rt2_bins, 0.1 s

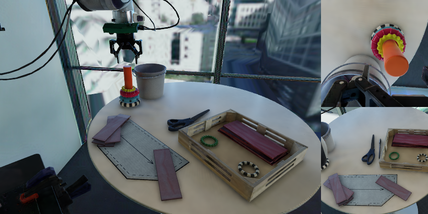R 641 366 210, 0 0 -100, -70 71 0, 80. Camera 202 -431 463, 54 69 -47, 78 -62 -1

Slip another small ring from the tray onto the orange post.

0 129 114 136 128 128 130 25
